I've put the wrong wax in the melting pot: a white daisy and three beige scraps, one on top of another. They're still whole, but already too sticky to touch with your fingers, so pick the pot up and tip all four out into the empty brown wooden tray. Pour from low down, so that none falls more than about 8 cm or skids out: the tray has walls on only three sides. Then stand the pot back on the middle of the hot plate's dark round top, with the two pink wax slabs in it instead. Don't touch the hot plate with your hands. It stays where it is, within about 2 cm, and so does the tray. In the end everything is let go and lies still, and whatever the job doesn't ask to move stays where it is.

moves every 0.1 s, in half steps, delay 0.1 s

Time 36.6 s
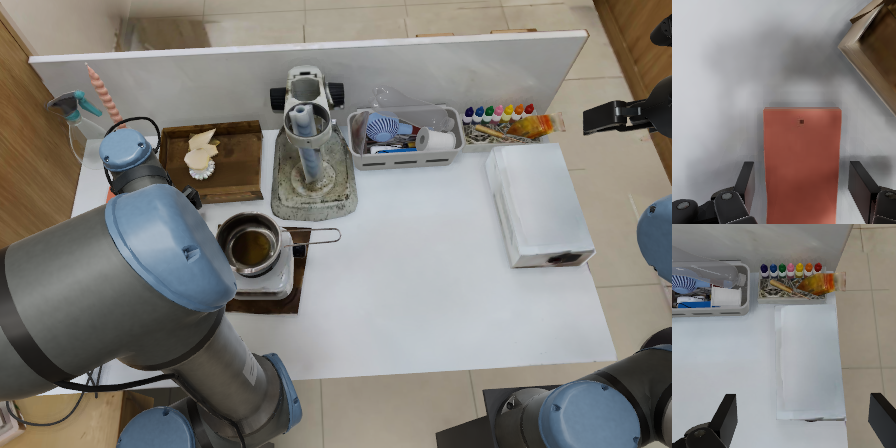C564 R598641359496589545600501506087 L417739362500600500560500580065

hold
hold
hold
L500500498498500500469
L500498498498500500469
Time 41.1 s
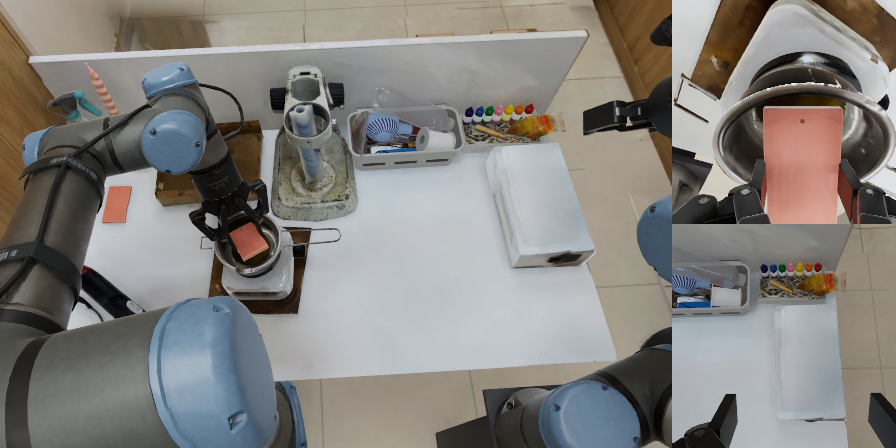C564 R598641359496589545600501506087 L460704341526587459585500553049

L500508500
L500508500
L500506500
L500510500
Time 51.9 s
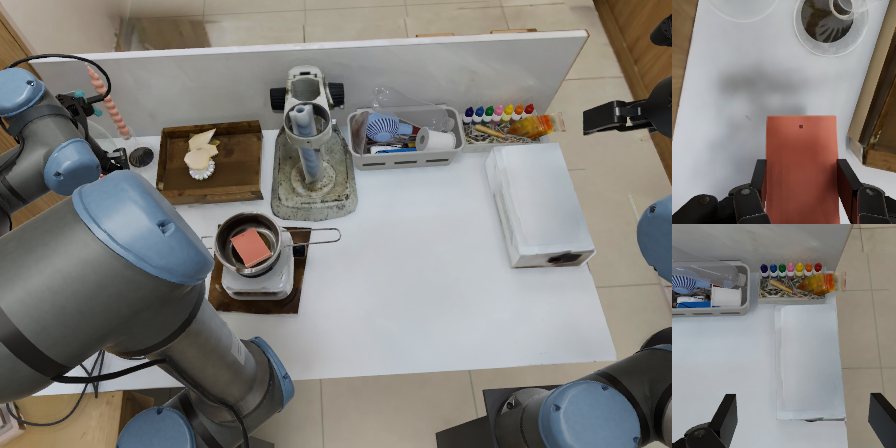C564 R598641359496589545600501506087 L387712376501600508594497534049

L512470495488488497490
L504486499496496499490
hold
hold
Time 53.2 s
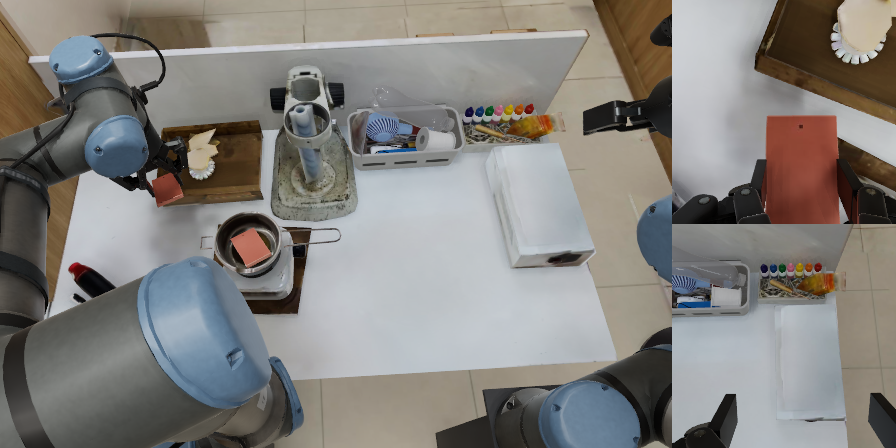C564 R598641359496589545600501506087 L430698364506600495588497547049

L683474379488488499490
L639482393490490500490
L586490426494494501490
L538496464
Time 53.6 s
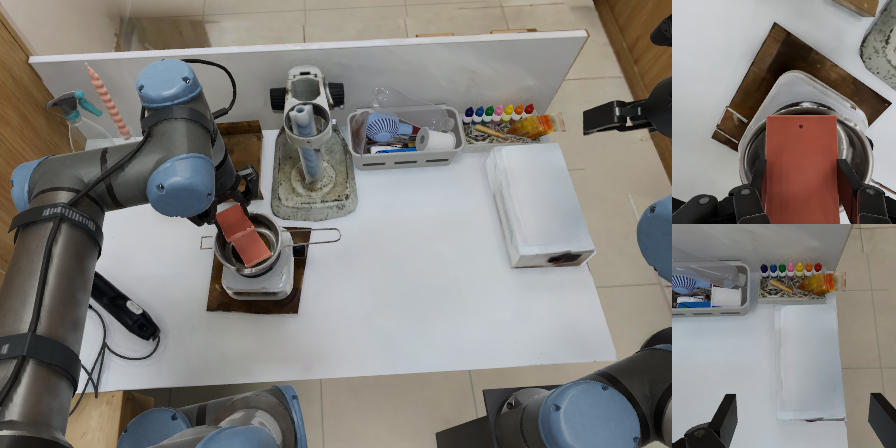C564 R598641359496589545600501506087 L456695346507599490585500552049

L511500490
hold
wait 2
L500512500
L500520500498500500490
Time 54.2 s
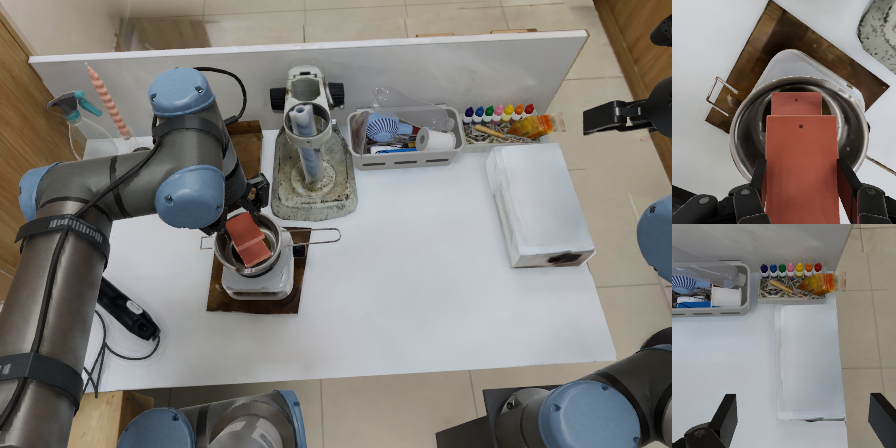C564 R598641359496589545600501506087 L459695344507599490585500553049

L500528500
L500524500
L500522500
L500518500
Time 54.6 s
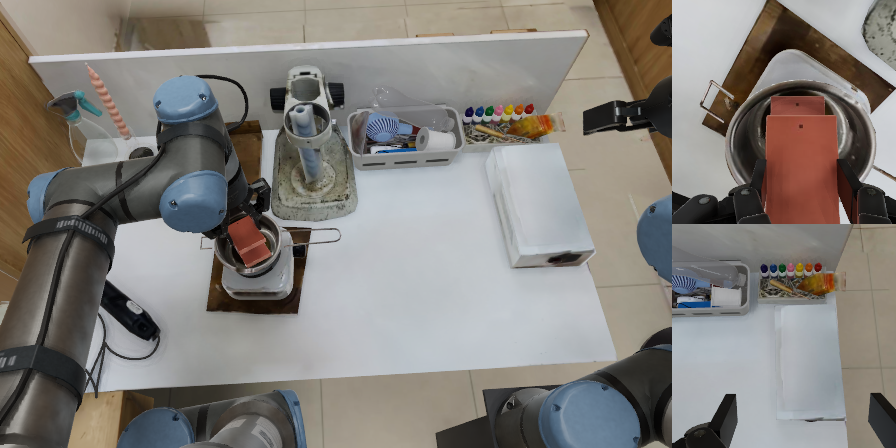C564 R598641359496589545600501506087 L459699344507599489585500553049

L500518500498498500490
L500518500
L500516500
L498514500
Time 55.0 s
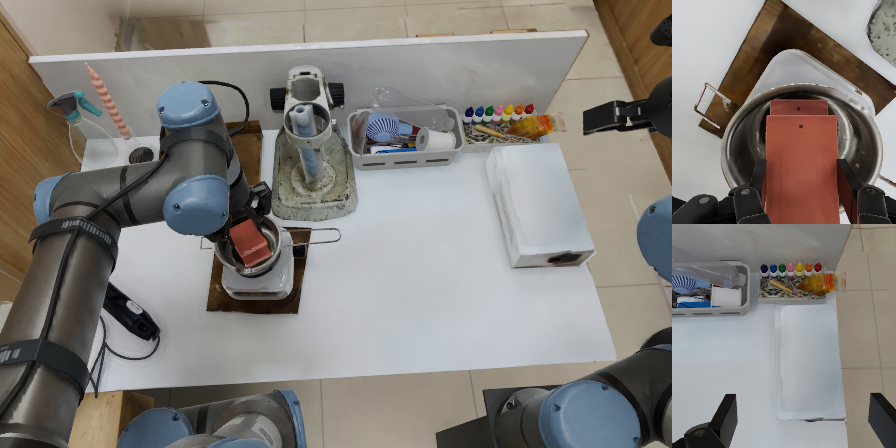C564 R598641359496589545600501506087 L459702343507599488585501553049

L498512500
L500512500
L500508500
L500506500
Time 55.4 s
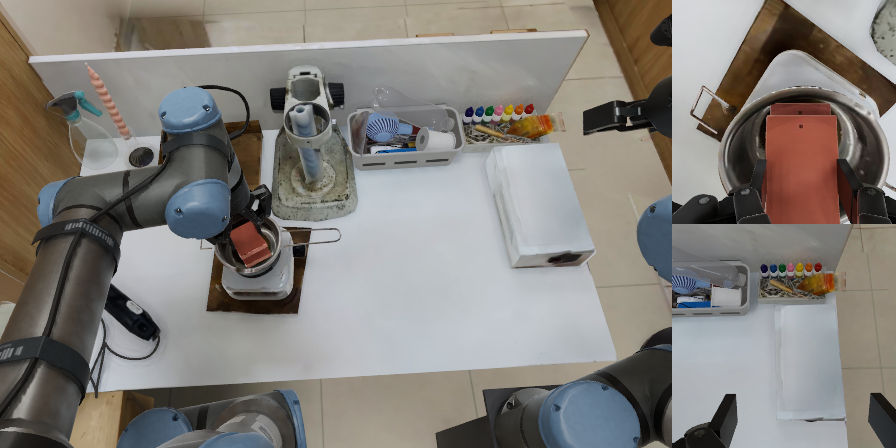C564 R598641359496589545600501506087 L459704343507599488584501554049

L500506500
L500508500
L500508500
L500506500
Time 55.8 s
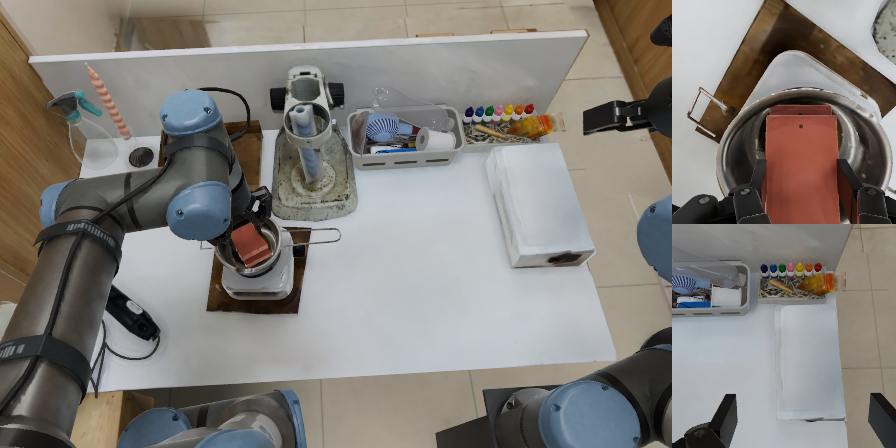C564 R598641359496589545600501506087 L459705343507599488584501554049

L500506500
L500506500
L500506500
L500506502
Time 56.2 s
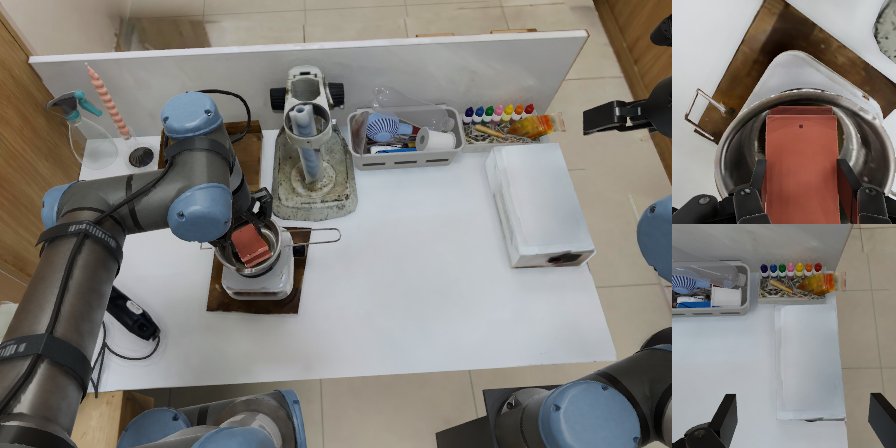C564 R598641359496589545600501506087 L459707343507599488584501554049

L500506500
L500506500
L500506500
L500506502
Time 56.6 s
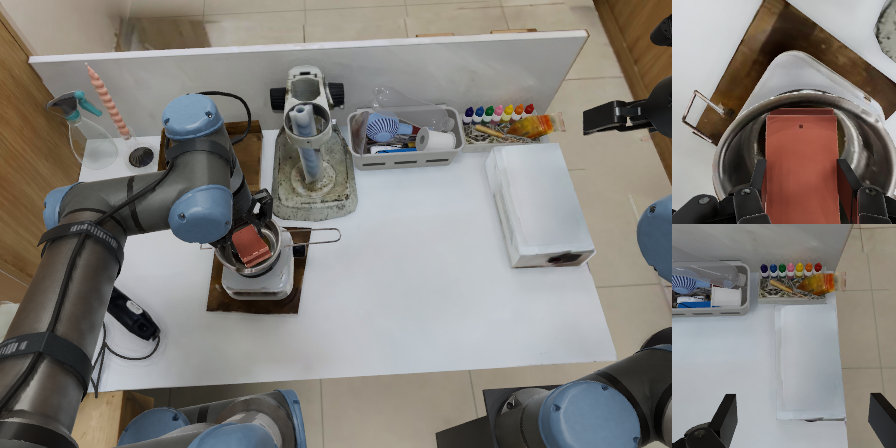C564 R598641359496589545600501506087 L459707343507599488584501554049

L500506500
L500504500
hold
hold
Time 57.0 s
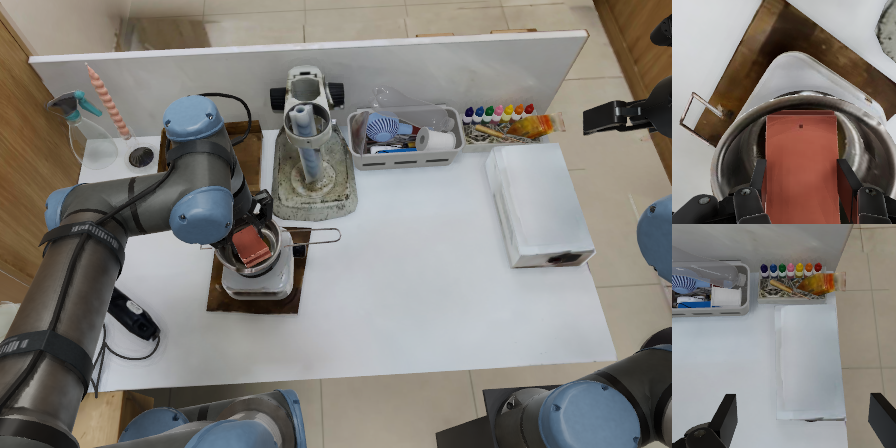C564 R598641359496589545600501506087 L459708343507599488584501554049

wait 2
L500502500500500500514
L500502500500500500510
L500502500500500500510
hold
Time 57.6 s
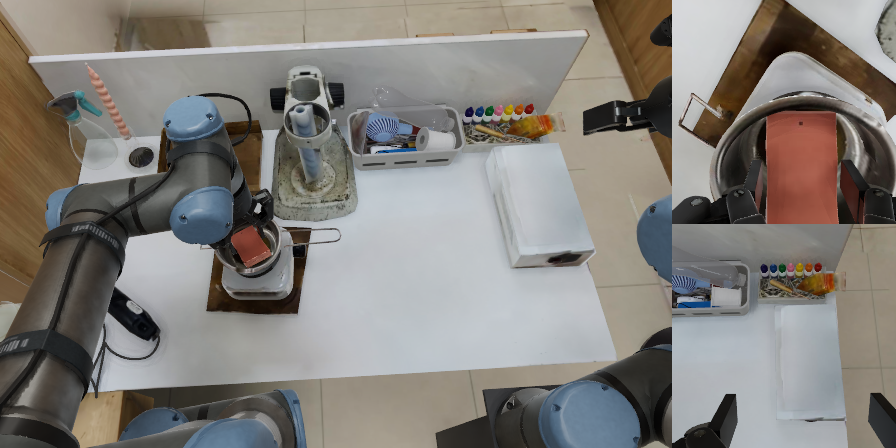C564 R598641359496589545600501506087 L459708343507599488584501554058

hold
hold
L500478502
L498456501
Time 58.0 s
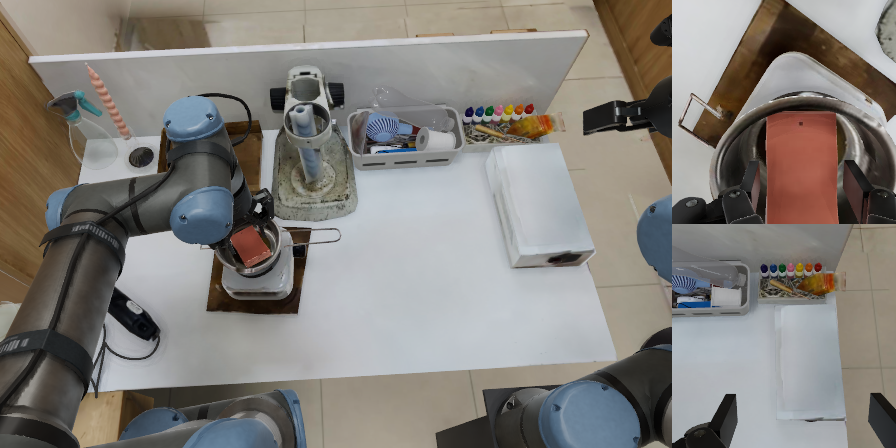C564 R598641359496589545600501506087 L459708343507599488584501554058

L497422505
L497410505
L496400507
L497404505
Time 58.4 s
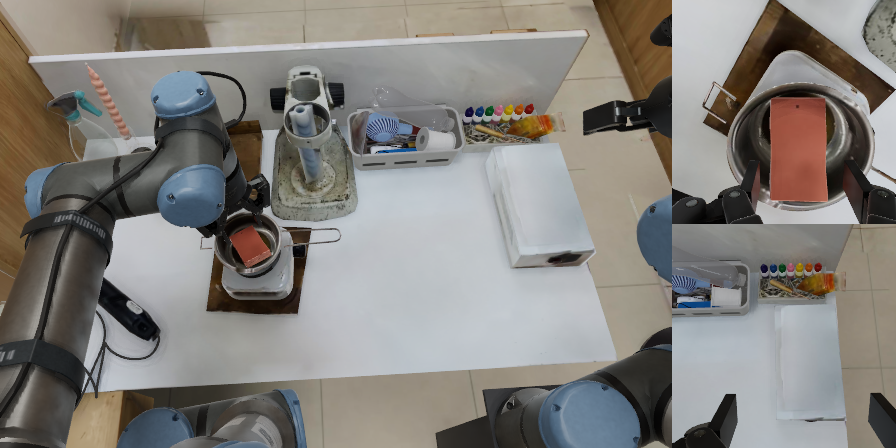C564 R598641359496589545600501506087 L459694344507599488584501554058

L497418505
L497434505
L497464503
L498482501
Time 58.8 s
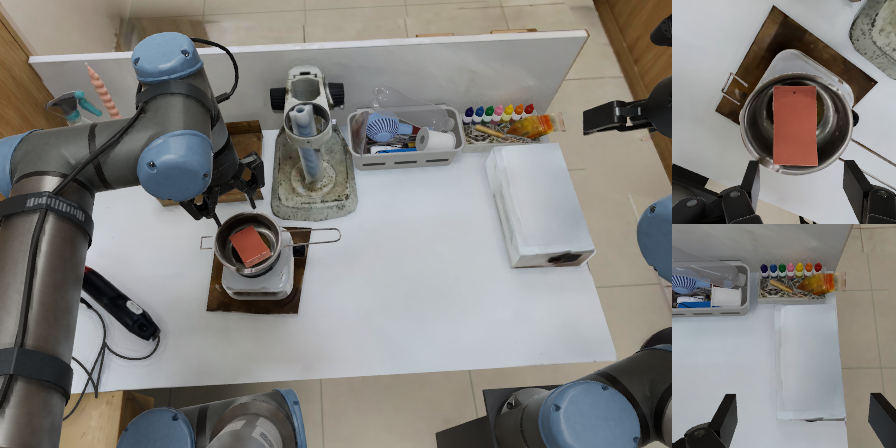C564 R598641359496589545600501506087 L458682345507599488584501554058

hold
hold
hold
hold
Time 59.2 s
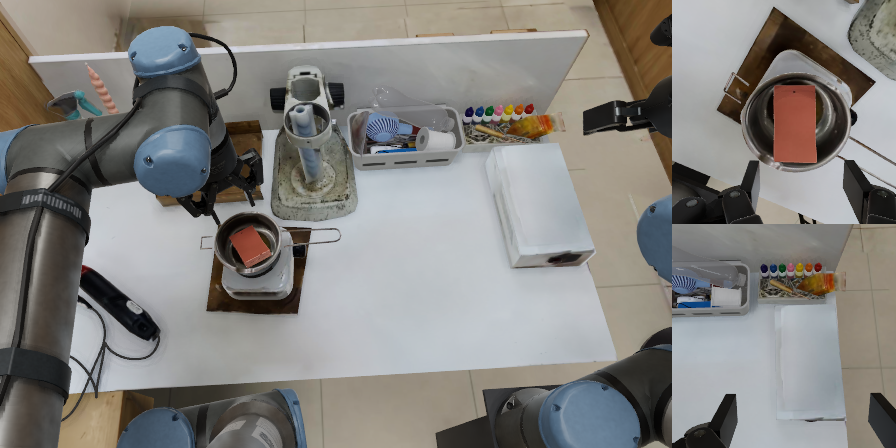C564 R598641359496589545600501506087 L458681345507599488584501554058

hold
hold
hold
hold
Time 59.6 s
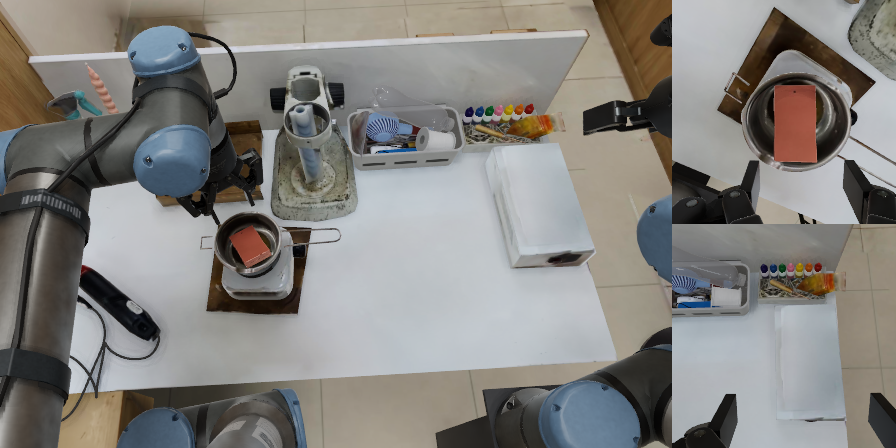C564 R598641359496589545600501506087 L458681345507599488584501554058

hold
hold
hold
hold
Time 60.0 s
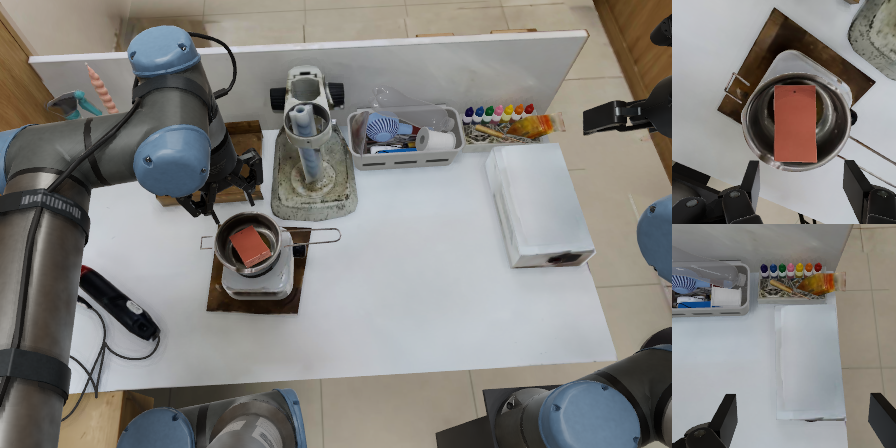C564 R598641359496589545600501506087 L458681345507599488584501554059

done
